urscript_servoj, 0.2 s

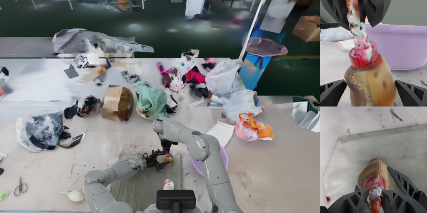R joints -160 100 124 -59 -101 -51 -62, 448 0 140, -15 -17 -97, -96 25 11, 17. L joints 34 -49 16 -70 -67 -39 -30, 438 -3 69, 27 -96 -10, -96 -27 -2, 56. Camera -76 46 1174, 67 1 -74, 0 -100 0
servoj([-2.7890, 1.7400, 2.1669, -1.0288, -1.7597, -0.8924, -1.0812]) # right
rq_move(200) # right
servoj([0.5856, -0.8591, 0.2709, -1.2252, -1.1714, -0.6808, -0.5290]) # left
rq_move(73) # left

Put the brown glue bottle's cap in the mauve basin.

servoj([-2.7611, 1.7630, 2.1285, -1.0241, -1.7185, -0.8710, -1.0963]) # right
rq_move(255) # right
servoj([0.5853, -0.8578, 0.2718, -1.2264, -1.1700, -0.6796, -0.5287]) # left
rq_move(206) # left
